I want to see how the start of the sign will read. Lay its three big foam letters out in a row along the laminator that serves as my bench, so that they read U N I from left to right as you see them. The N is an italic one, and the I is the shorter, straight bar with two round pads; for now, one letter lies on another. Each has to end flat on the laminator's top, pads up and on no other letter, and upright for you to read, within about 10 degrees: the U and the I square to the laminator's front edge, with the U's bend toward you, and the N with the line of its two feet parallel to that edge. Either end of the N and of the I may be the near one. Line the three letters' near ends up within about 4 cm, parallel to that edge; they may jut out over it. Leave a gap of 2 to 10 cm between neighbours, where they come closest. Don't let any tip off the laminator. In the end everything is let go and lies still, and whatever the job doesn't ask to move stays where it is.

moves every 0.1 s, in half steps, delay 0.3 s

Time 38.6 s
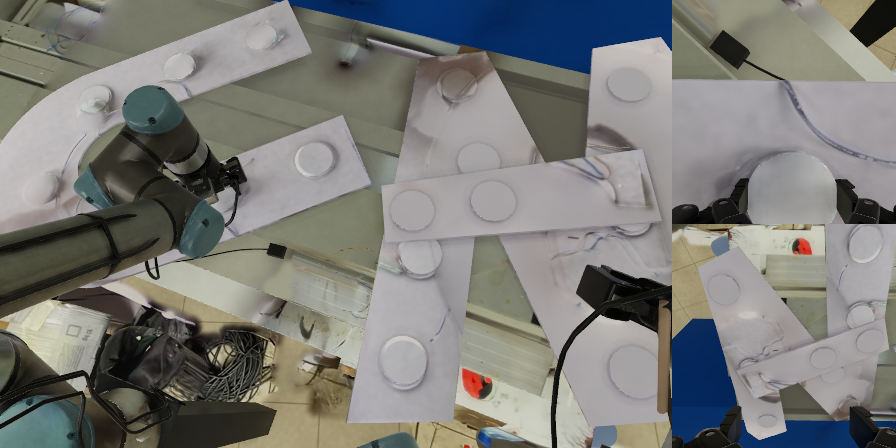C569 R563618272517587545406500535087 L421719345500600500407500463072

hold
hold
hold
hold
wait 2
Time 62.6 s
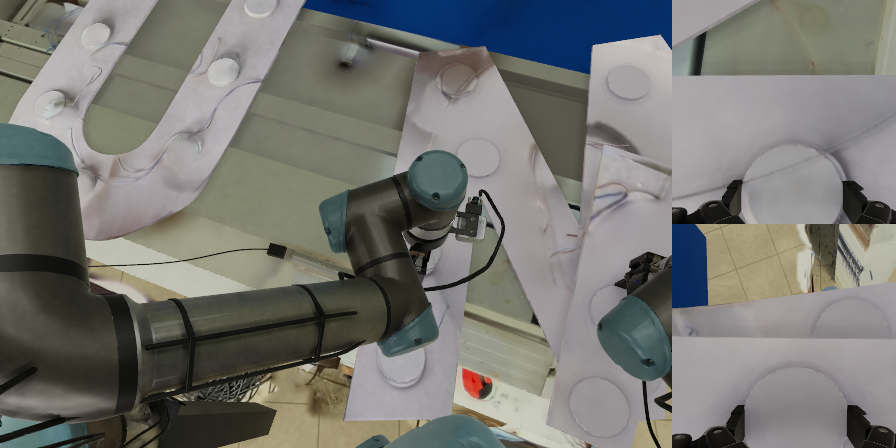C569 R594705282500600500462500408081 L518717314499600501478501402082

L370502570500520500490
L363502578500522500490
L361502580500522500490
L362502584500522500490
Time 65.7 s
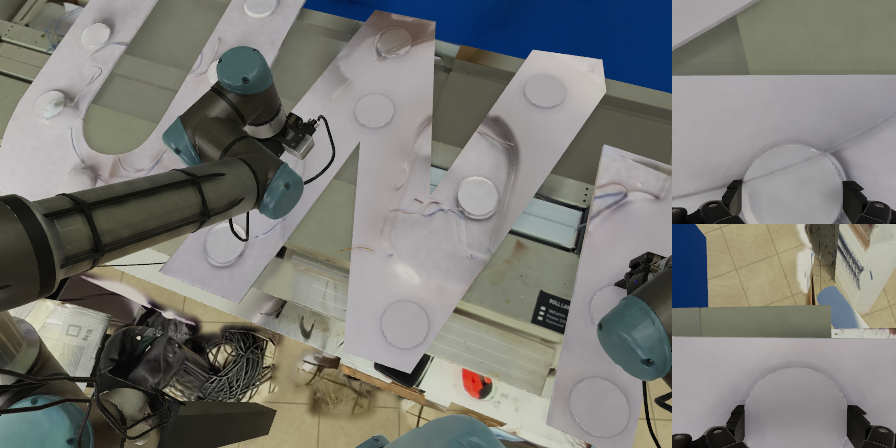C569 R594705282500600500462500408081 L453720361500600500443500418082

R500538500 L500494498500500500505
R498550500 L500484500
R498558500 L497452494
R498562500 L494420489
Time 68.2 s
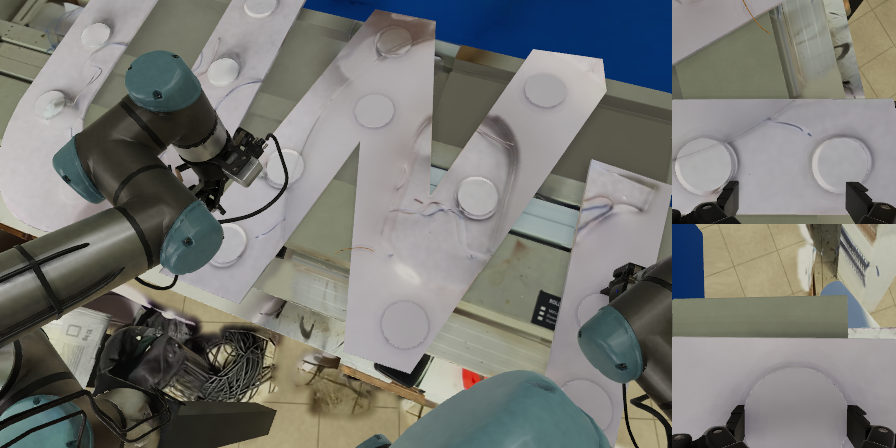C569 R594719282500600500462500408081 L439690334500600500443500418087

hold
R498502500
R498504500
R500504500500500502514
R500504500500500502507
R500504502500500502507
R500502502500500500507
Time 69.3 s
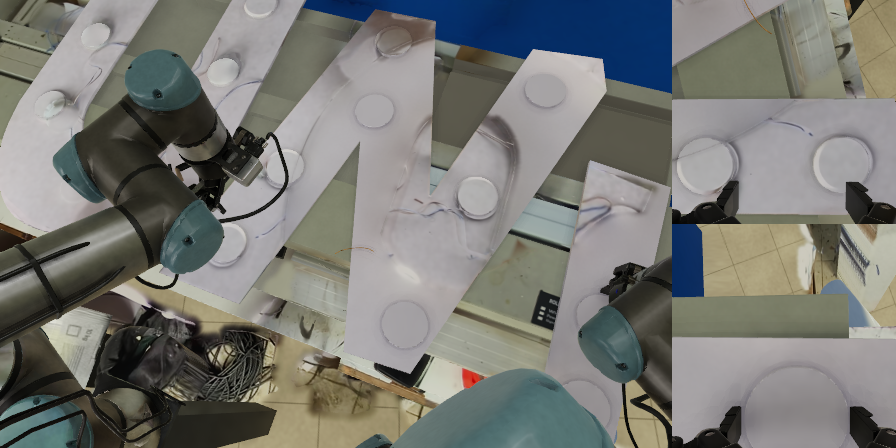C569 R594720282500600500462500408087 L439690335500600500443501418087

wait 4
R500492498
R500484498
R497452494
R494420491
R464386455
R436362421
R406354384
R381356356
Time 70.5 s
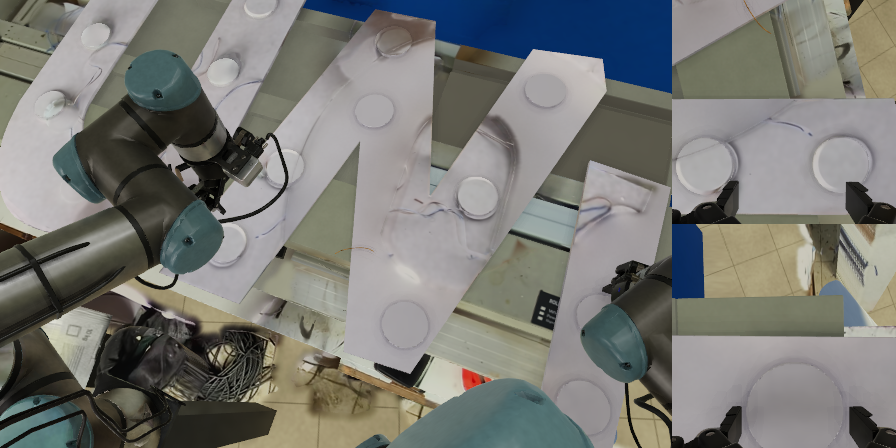C569 R594715282500600500462500408087 L439690335500600500443500418087

R393386370
R411416393
R440450431
R465474459
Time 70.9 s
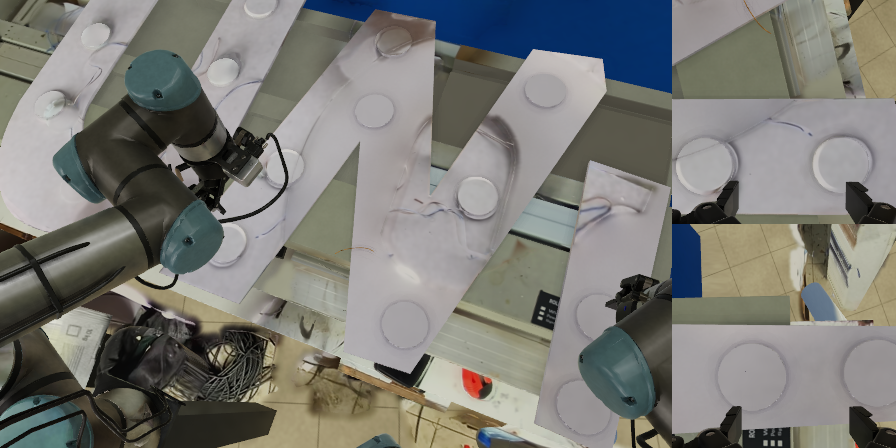C569 R585698270500600500462500408087 L439690335500600500443500418087

R480488479
R490496489
R495498493
R495500497
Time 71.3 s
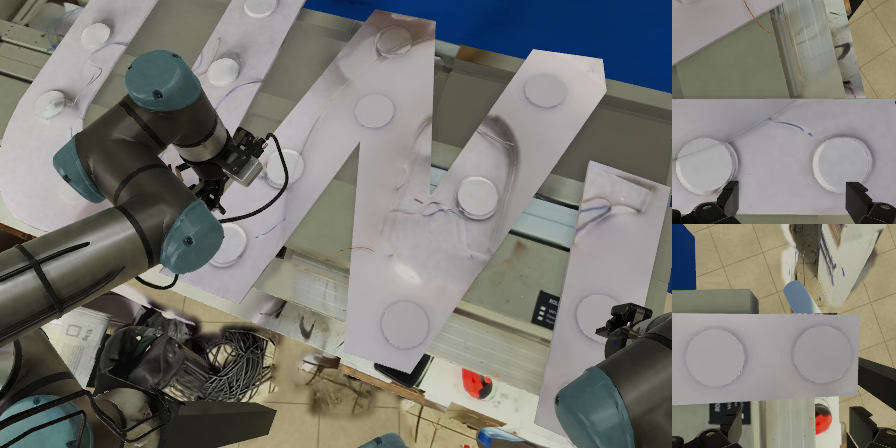C569 R576690260500600500462500408087 L439690335500600500443500418087

R497500496
hold
hold
hold
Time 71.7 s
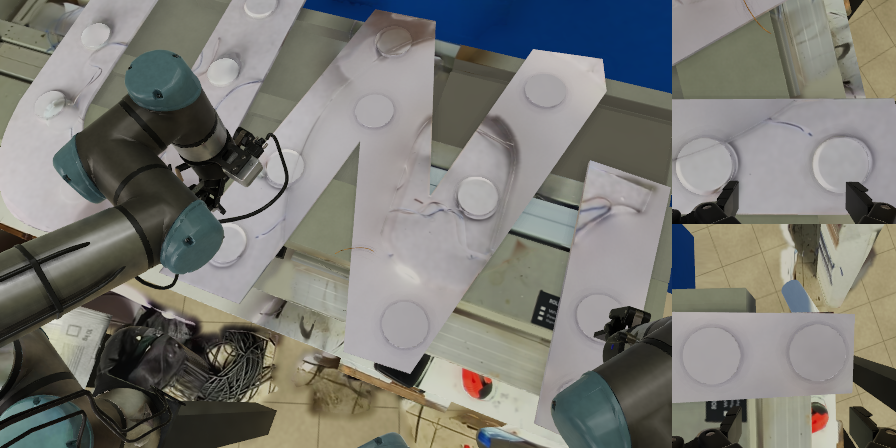C569 R576689259500600500462500408087 L439690335500600500443500418087

hold
hold
hold
hold
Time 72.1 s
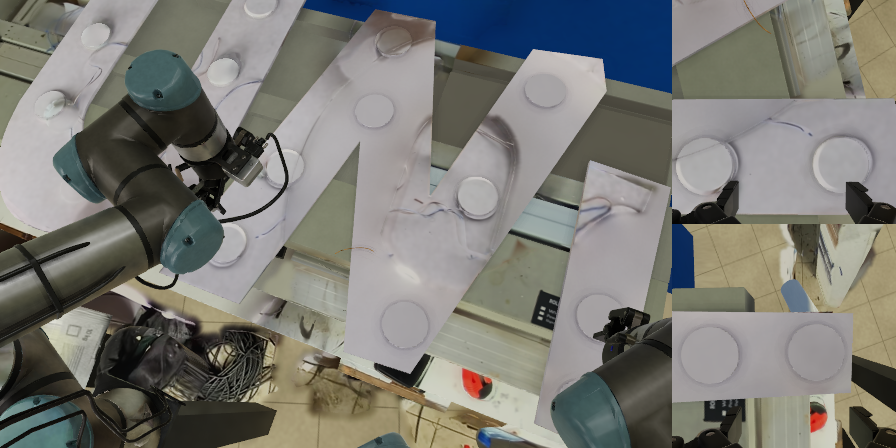C569 R575689259500600500462500408087 L439690335500600500443500418087

hold
hold
hold
hold
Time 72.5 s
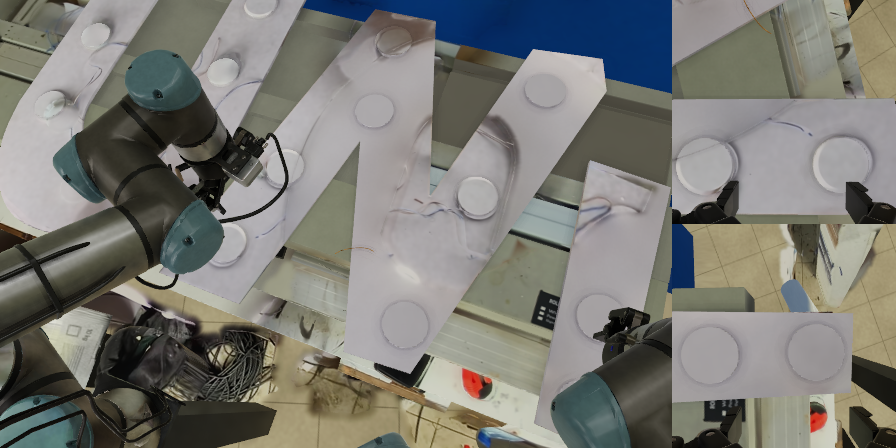C569 R575689259500600500462500408087 L439690335500600500443500418087

hold
hold
hold
hold
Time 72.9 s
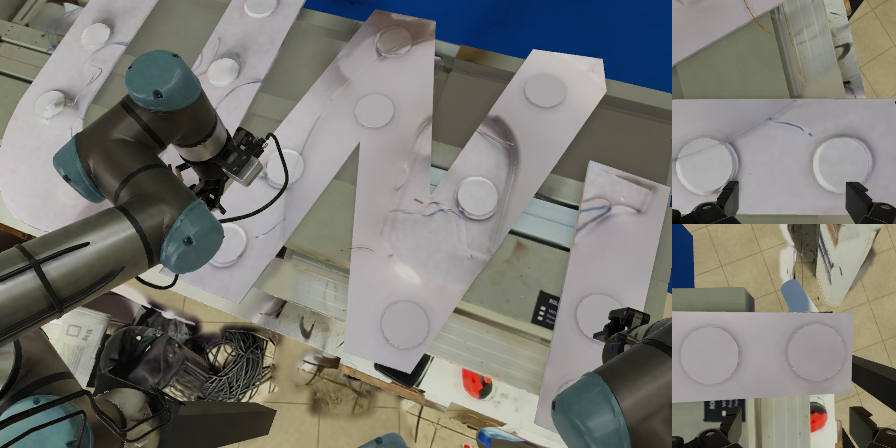C569 R575689259500600500462500408087 L439690335500600500443500418087

done
